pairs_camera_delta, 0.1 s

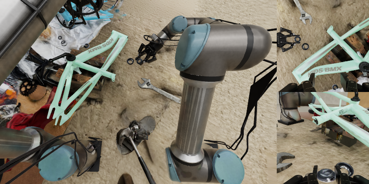R 5 -192 836, -72 65 23, -59 -76 28, 38. L -192 -299 542, 2 33 94, -85 50 -16, 55. Camera 762, -1 -33 -94

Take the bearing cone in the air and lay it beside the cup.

R: position x=+0 y=+7 z=+16 rotation rx=-0.1 ry=+0.0 rz=+0.0 grip=-38 | L: position x=+0 y=+0 z=+0 rotation rx=+0.0 ry=+0.0 rz=+0.1
